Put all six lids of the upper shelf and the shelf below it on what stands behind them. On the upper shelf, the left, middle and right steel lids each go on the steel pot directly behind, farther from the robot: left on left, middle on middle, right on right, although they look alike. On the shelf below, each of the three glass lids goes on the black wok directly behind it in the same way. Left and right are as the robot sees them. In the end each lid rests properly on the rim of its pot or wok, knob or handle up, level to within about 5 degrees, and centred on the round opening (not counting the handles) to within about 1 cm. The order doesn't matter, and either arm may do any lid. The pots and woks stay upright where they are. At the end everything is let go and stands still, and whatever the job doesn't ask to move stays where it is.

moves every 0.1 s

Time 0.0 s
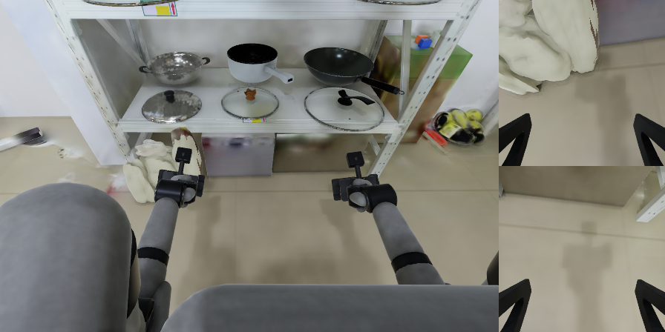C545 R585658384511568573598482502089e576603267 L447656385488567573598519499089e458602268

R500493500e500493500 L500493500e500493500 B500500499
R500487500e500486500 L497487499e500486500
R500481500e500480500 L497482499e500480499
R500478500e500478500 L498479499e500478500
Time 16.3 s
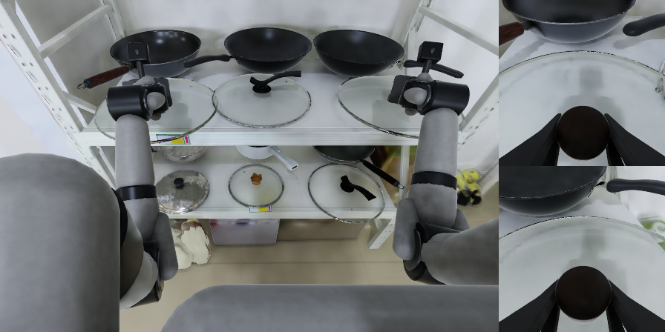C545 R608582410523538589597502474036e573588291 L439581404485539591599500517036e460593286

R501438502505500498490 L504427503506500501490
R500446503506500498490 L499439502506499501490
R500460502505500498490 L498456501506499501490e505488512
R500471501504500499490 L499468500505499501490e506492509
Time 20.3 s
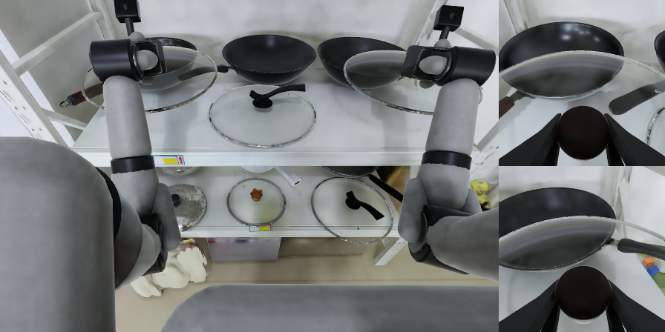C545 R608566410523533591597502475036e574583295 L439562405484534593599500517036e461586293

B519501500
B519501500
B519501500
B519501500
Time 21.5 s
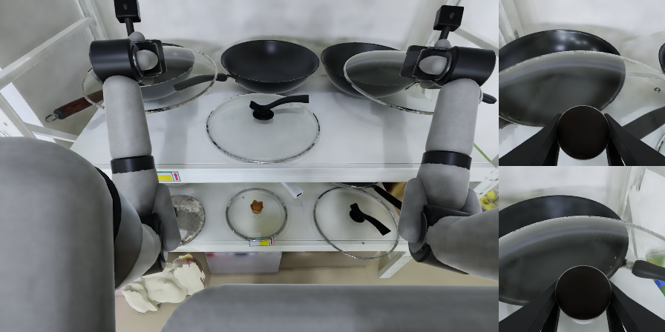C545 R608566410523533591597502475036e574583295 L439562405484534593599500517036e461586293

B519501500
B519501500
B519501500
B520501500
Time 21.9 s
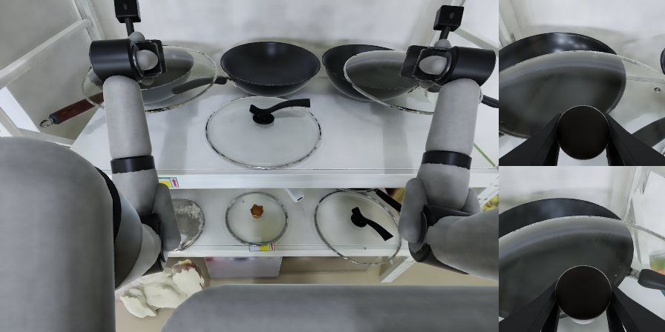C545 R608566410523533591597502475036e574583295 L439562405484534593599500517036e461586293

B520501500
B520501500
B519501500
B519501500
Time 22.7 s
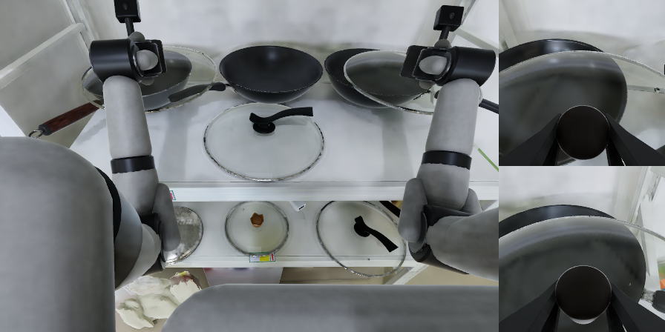C545 R608566410523533591597502475036e574583295 L439562405484534593599500517036e461586293

B520501500
B519501500
B519501500
B519501500
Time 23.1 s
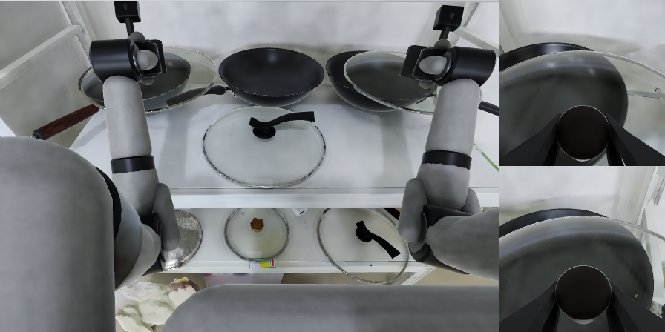C545 R608566410523533591597502475036e574583295 L439562405484534593599500517036e461586293

B519501500
B519501500
B520501500
B520501500
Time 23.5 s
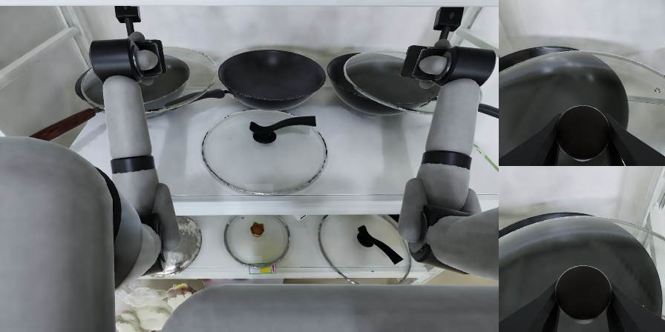C545 R608566410523533591597502475036e574583295 L439562405484534593599500517036e461586293

B520501500
B520501500
B519501500
B514501500
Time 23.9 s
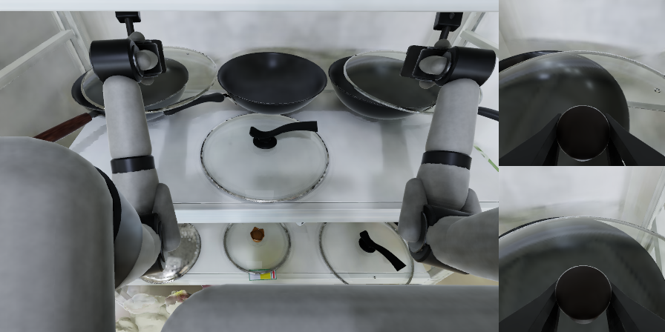C545 R608566410523533591597502475036e574583295 L439562405484534593599500517036e461586293

B509501500
hold
hold
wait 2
R499499505 L494499505
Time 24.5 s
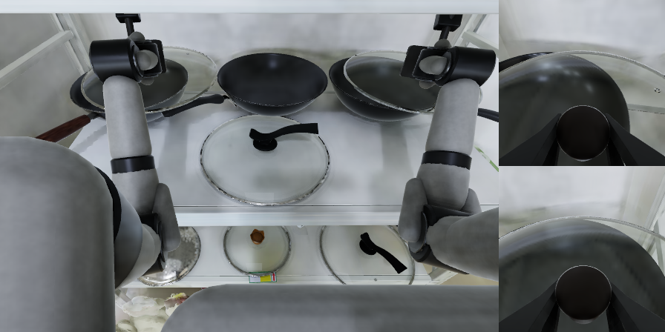C545 R608566410523533591597502475036e574583296 L439562405484534593599500517036e461586294

R498498511 L488500509
R494498524 L473499521500498499490
R492495533 L459498529501495500490
R487494536 L453498533501495500490
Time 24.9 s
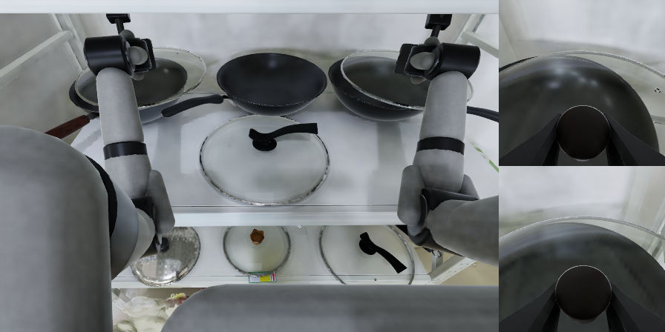C545 R607568419524534591596502474036e573577300 L428565414481535592598499521036e459580297

R486494534 L455498533502496500490
R491501524 L466503525502497500490
R494508514 L476508516
R497512506 L490511509
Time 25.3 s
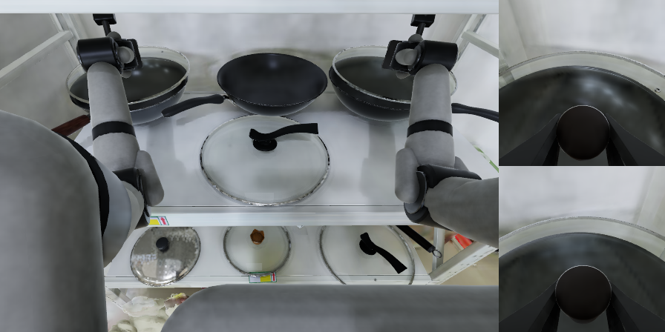C545 R605570427524533591597502474036e571571304 L417569423477534591597498525036e456571302

R498513502 L495513503
R498511501 L497510501
R498513500 L498513500
R498513500 L498514500
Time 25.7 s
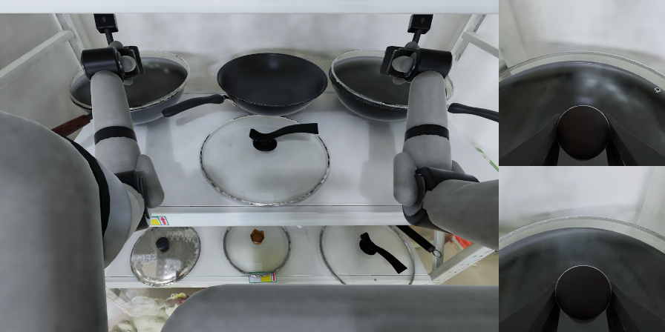C545 R605573428524533591597502474036e570572304 L416573423477533591597498525036e456572302

R498510500e493502500 L498511500
R497505501e493501501 L499506500
R496503501 L499505500
R496503501 L499505499
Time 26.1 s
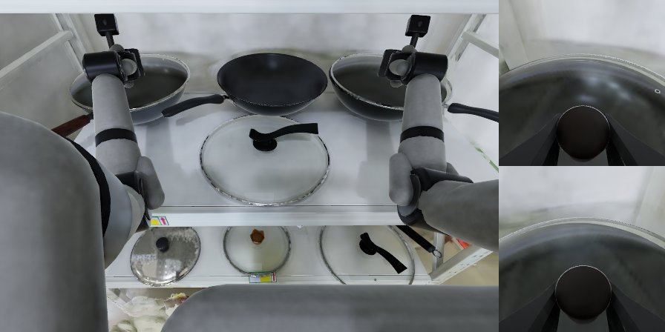C545 R605575428525533591596501473036e569572304 L416574423477533591597498525036e456572301

R497502501 L499505499
R497503501 L499505499
R497503501 L499505499
R498502500 L499505499
R498502500 L499505499
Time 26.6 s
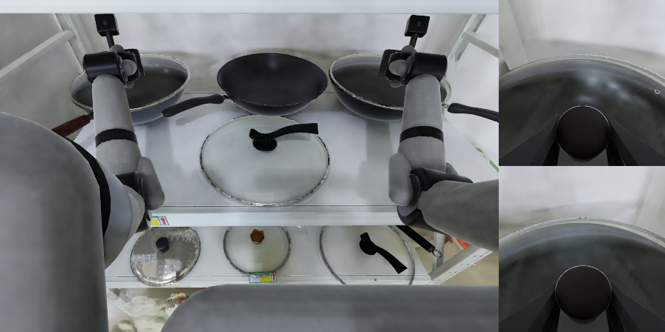C545 R604575428524533591597501474036e569572304 L416574424477533592597498525036e456572301

L499505499
L499505499
L499504499
L499504499
R500500500500499500540 L499504499499500500540
R500500500500499500540 L499504499499499500540
R499496494500500499537 L501500493499499500538
R498500487499500500517 L502497487500499500517
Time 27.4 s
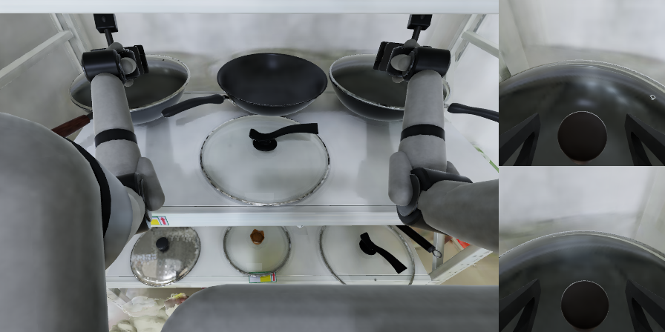C545 R603568428524528593597501475074e569574303 L416570423477530593597499524075e456574300

R493498475500499499500 L504489474502501500500
R489502465500497498500 L504494462501501500500
R480513460498490492496 L500502447500507500500
R475523460496484488500 L497508439500512500500
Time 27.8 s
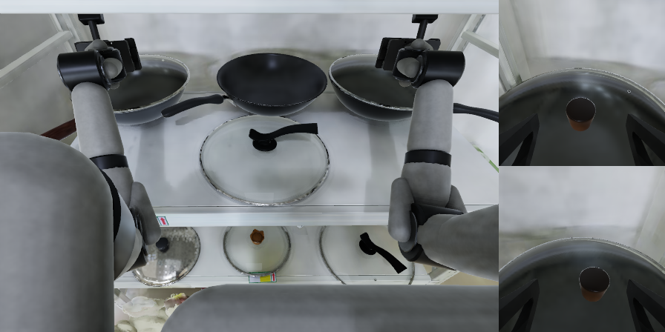C545 R596562415516522596599493485074e572585294 L418561407484523596599498517076e453585290

R470533456495480483491 L491513431499514501500
R467536453496477480494 L492516429498516501500
R468533456498475478493 L495514429499517501500
R473531461500476478500 L494513429499517500500
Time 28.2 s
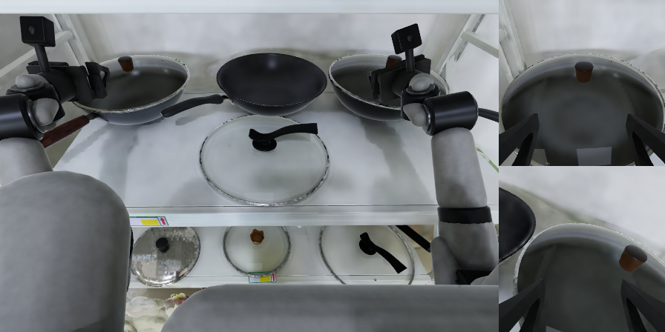C545 R582568398490519598592465516064e588594274 L414561378506519598600500494076e444596268

R475528465502476478494 L498513439499516500500
R477526468503476478500 L498511447499513500500
R483525470505478479494 L500509462499510499500
R482523471506478480500 L500509473498507499500
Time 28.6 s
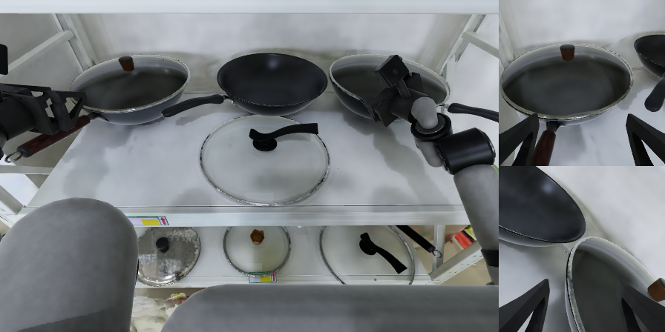C545 R571572386462515591567437538056e600593259 L413562359522517596597501477076e442599253

R482523472507477481495 L499507485498504499500
R483522474509477481500 L500506492e496498487
R487522476511479482500 L500505496e496498490
R487521476511479484500 L497506498
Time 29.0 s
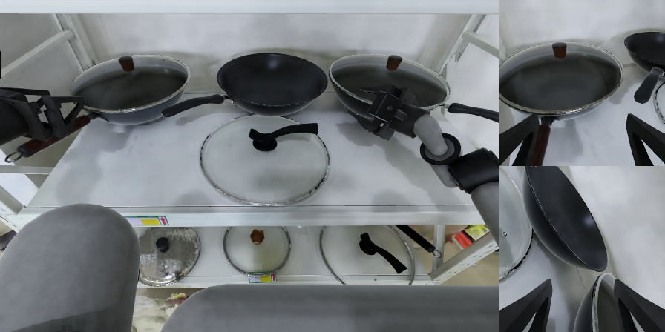C545 R561575375436511576534415541053e606589253 L414562356526518595596501473076e441599249

R487519477513479485495 L497507499
R487517479514479486495 L497506499
R487513481516480489494 L497506499
R488507482518480490500 L497506499
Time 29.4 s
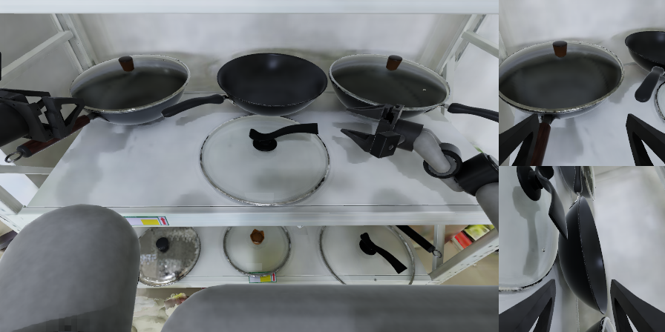C545 R554581365417511555504403525046e608586256 L414562356526518595596501474076e441599249

R489506484517482492500 L498504500
R489505486516483495500 L499503500e496497494
R492503490512488498500 Le495497494
R494502494509492500500 L498502500
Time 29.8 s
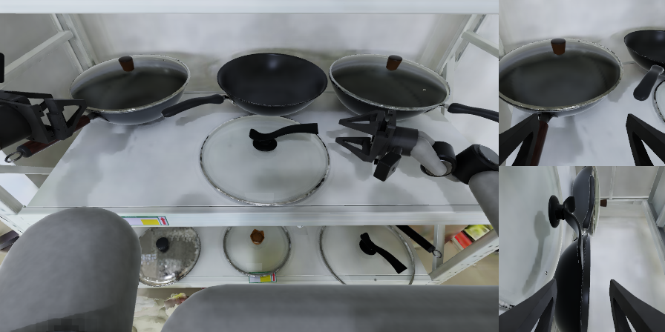C545 R550583359407509537492400503045e606586264 L414563356526519595596500473076e440598248

R498501497505495501500 L497500500
R500501500502498501500 L499498500
L499498500
R502501501
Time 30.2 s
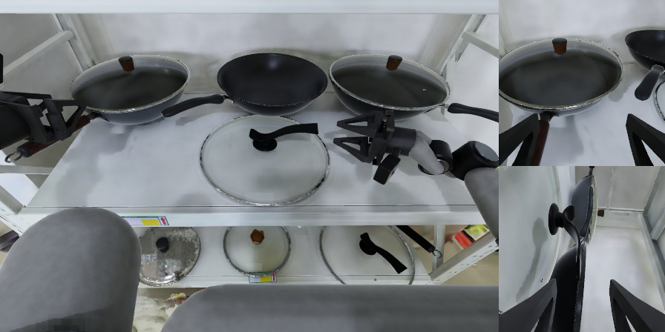C545 R549583358406508533491400499045e604586266 L414563356526519595596500474076e440598248

R502501501
R502501501
R502501501
R502501501
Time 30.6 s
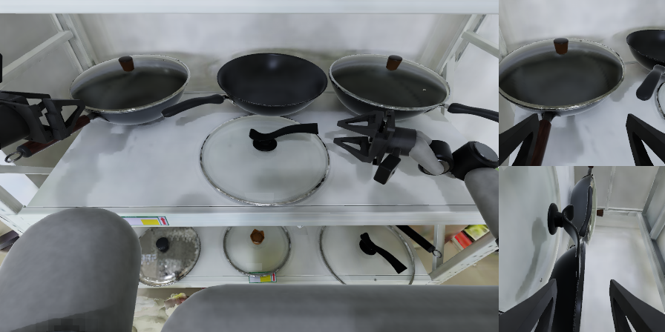C545 R549583358406508533491400499045e604586266 L413563356525519595597500474076e440598248

hold
hold
hold
hold
R494499502
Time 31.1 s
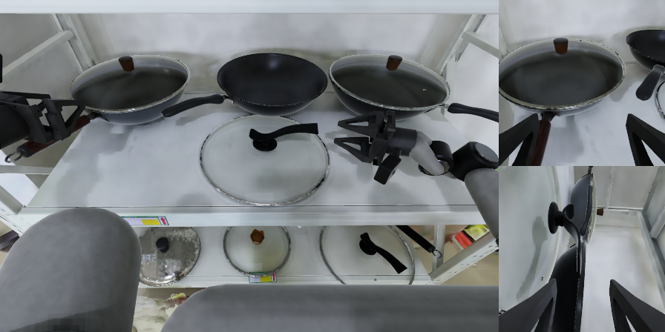C545 R549583358406507534492400499045e604587266 L413563356526519595597500474076e440598247

R488499504
R476501508500500500493
R468500510500500500493
R466498511501500499493
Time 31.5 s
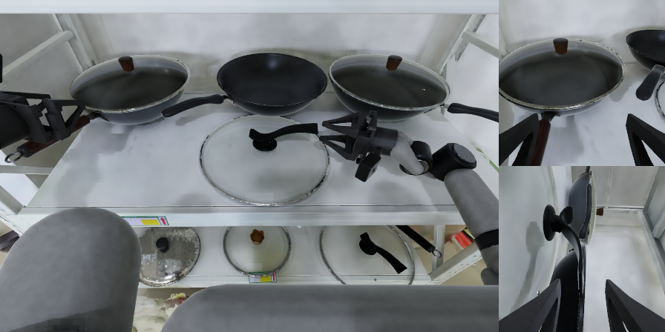C545 R540584361406506534494400500037e600589268 L413563356526519595597500474076e440598247

R469499511
R476499509
R481499507
R490500505
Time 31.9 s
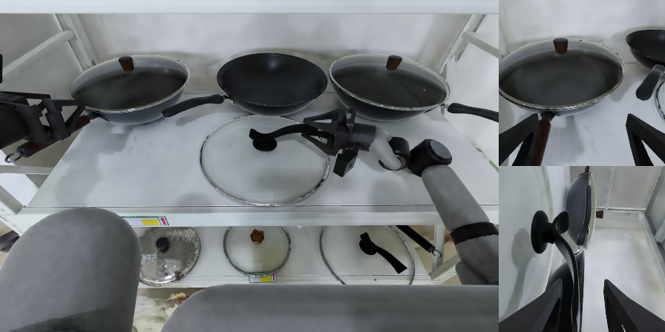C545 R531584364406505534494400499035e595591271 L413563356526519595597500474076e440598247

R494500503
R498501502
R499501502
hold
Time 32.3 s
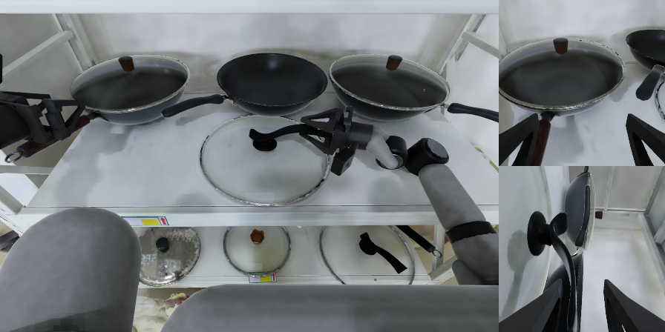C545 R531584365406505534494400499035e594592272 L413563356526519595597500474076e440598247

hold
hold
hold
hold
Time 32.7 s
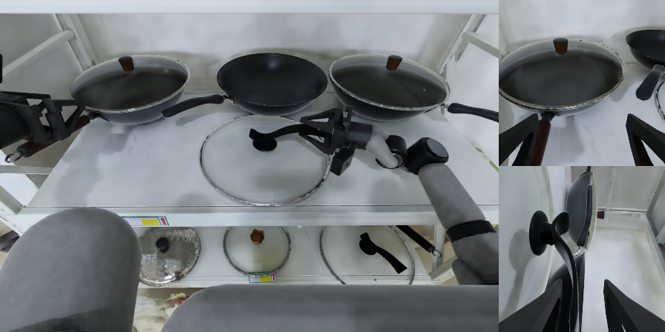C545 R530584365406506534493400499035e595591272 L413563356526519595597500474076e440598247

R500499500499500500465
R500499500499500500465
R500498499500500501480
R500493499501500502494
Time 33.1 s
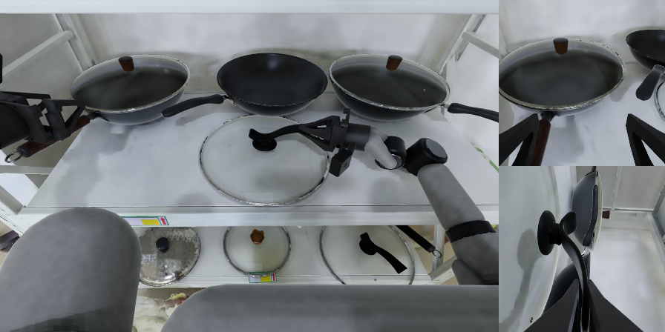C545 R530586365407509534491400501007e595591272 L413563356526519595597500474076e440598247

R500494499501499502494
R500494499501499502494
R500491493
R500489486
R500485477
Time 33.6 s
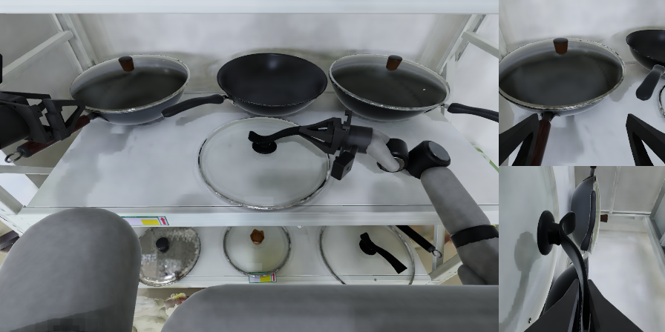C545 R530585361406509534491400501007e597591269 L413563356526519595597500474076e440598247

R501482473
R501472471501497503494
R499468471501495503494
R498458477502492501494
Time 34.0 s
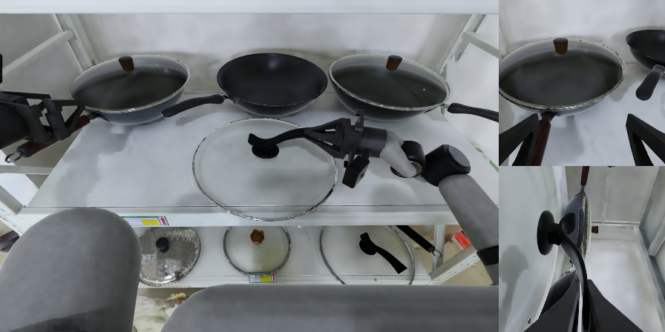C545 R530577350405507529493400501007e603589262 L413563356526519595597500474076e440598247

R498451482502490500494
R498445491502488500494
R497442496502487500494
R499454502503490500494
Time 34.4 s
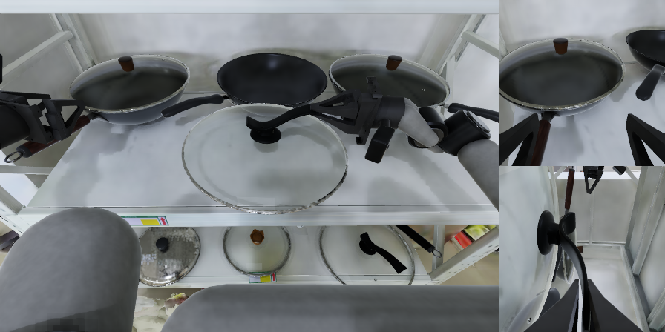C545 R529560347401507514493400500007e610577269 L413563356526519595597500474076e440598247

R501465505503493500494
R501479504501496501494
R500484500501497501494
R500488499
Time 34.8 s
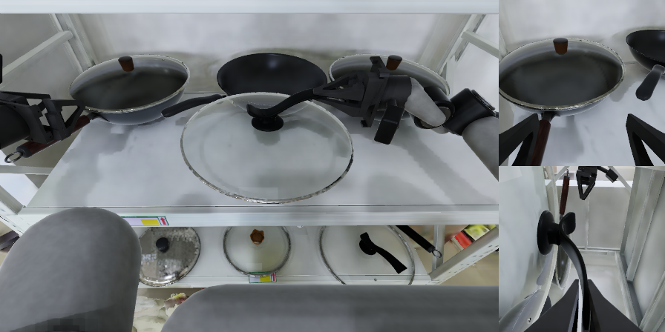C545 R529554348401507510493400499007e611571274 L413563356526519595597500474076e440598247

R500490500
R501491500
R501491499
R500491499
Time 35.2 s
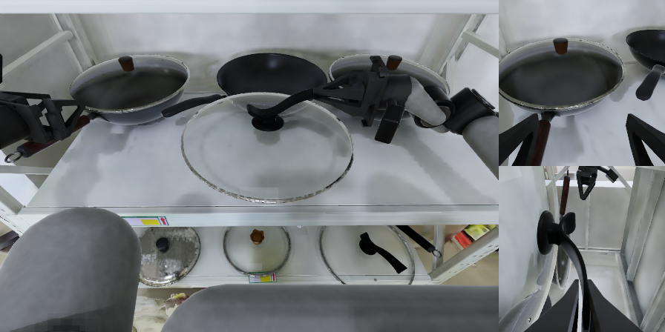C545 R530554348401507510493400500007e611571274 L413563356526519595597500474076e440598247

R500491499
R500492500
R500494500
R500496500
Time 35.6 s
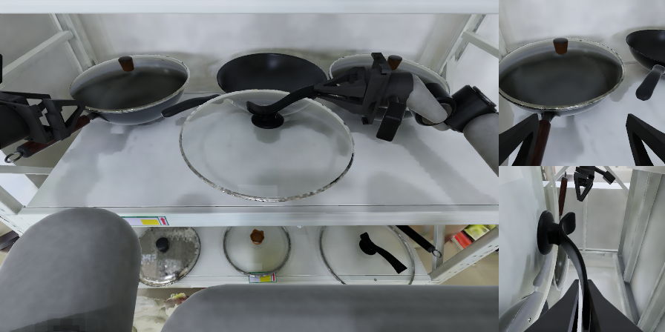C545 R529553348401507509493400499007e611570274 L413563356526519595597500474076e440598247

R501497500
R500498500
hold
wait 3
R501499507500502500494
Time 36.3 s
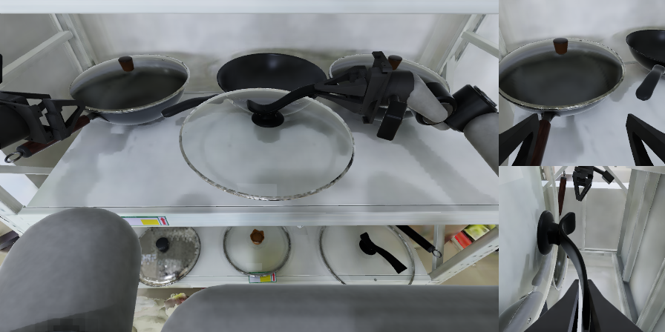C545 R530552348401506509494400498007e611571275 L413563356526519595597500474076e440598247

R502499513500505500494
R504500530501510500494
R506500543500514500494
R507499551500517501494
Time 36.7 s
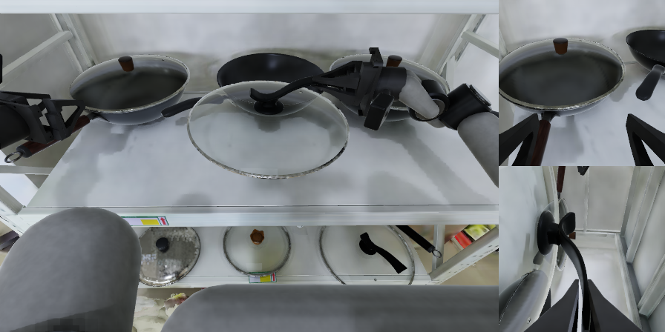C545 R531554360403507523493400500007e608573277 L413563356526519595597500474076e440598247

R506496551501517501494
R504493551502516501494
R504492551502516502494
R503493551501516502494
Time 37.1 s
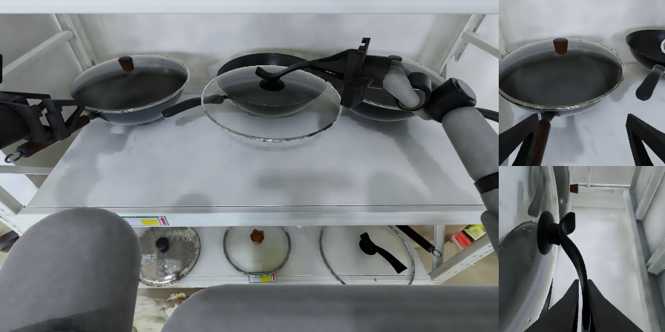C545 R534555381411507545493400501007e601576283 L413563356526519595597500474076e440598247

R501494551501516502494
R499494551502516500494
R498493551502516501494
R498491551502516501494
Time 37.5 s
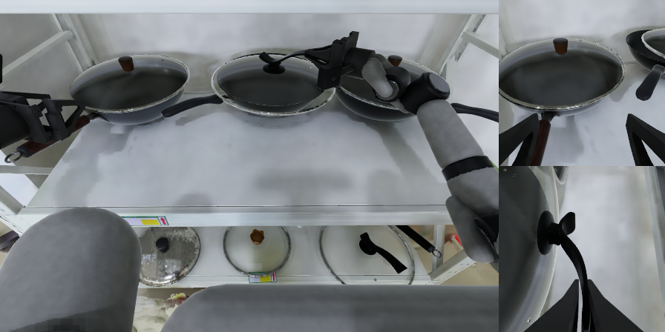C545 R535557402424508565493400504007e592576291 L413563356526519595597500474076e440598247

R497490551503516501494
R496493541503512500494
R495495531503509500494
R495500516503505500494
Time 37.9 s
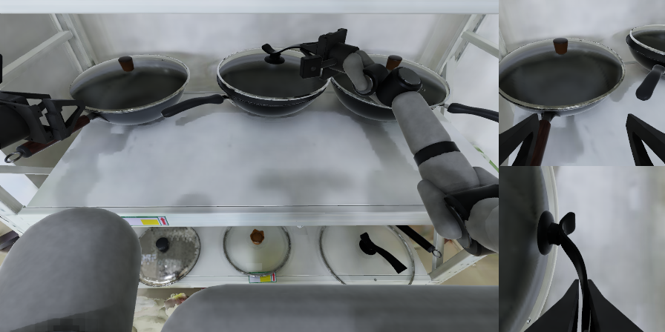C545 R535560417436507576494400505007e584574297 L413563356526519595597500474076e440598247

R497505508503502500494
R498507502
R499510501
R498504499
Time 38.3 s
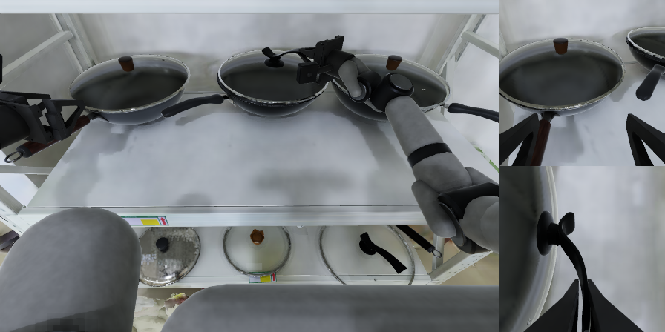C545 R535563419437505577496400503007e582574298 L413563356526519595597500474076e440598247

R498506499
R497506499
R497505499
R498505499
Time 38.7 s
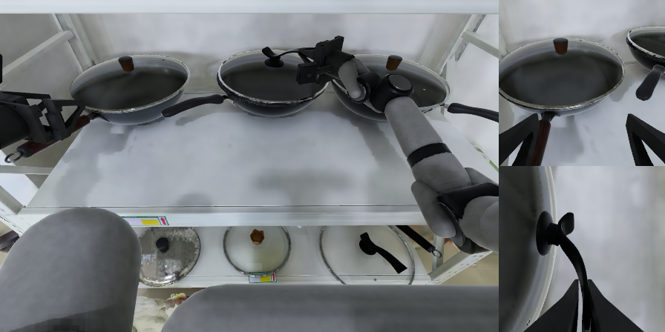C545 R535563419437504577496400502008e582574298 L413563356526519595597500474076e440598247

R498505499
R498505499
R498505499
R498505499
R499504499
R500503500
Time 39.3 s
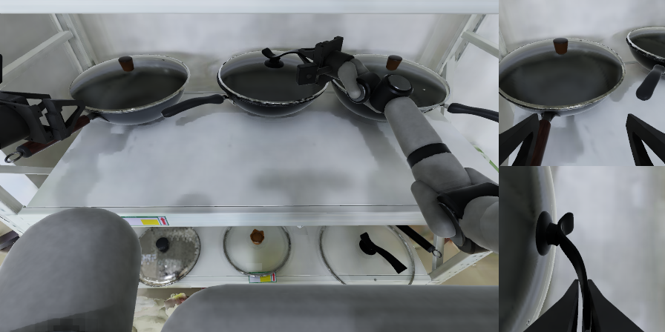C545 R535563418437504577495400501008e582574298 L413563356526519595597500474076e440598247

R500502500
R500502500
R500502500
R500502500
hold
R500501500499500500540
R500501500499500499540
R501503500499500499540
R502505500499501499520
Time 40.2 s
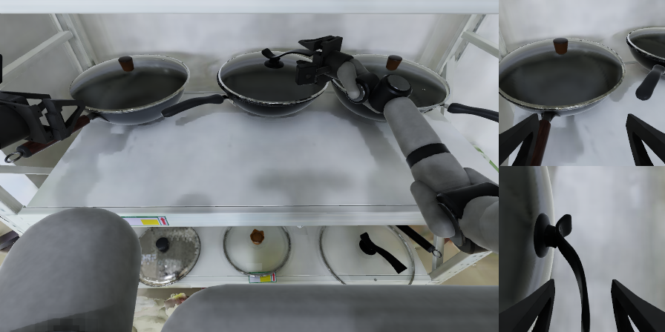C545 R534563418436504577496400501051e583574298 L413563356526519595597500474076e440598247

R507504494499501499507
R511502488
R524505478
R533509471497502499500
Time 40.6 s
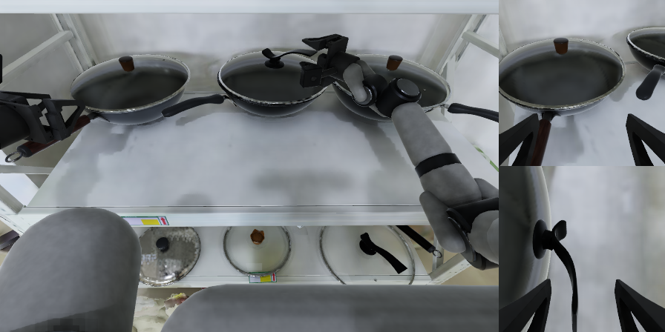C545 R537561411435502576496400499054e587578292 L413563356526519595597500474076e440598247

R545509466495503501500
R549511463492504504500
R558511461487506509506
R563512460483507513506
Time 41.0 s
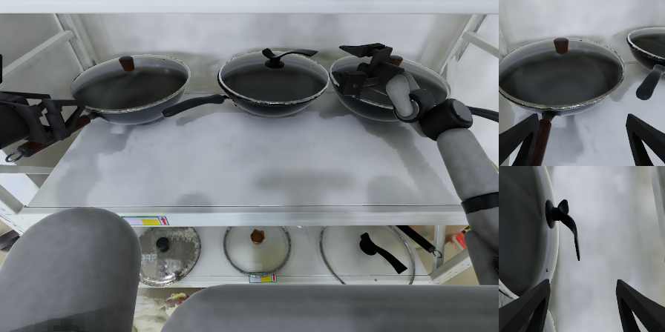C545 R557560396439502579509401509058e598586275 L413563356526519595597500474076e440598247

R565513461481509517507
R562513461479509519505
R554514462479509521506
R551512465479509522500
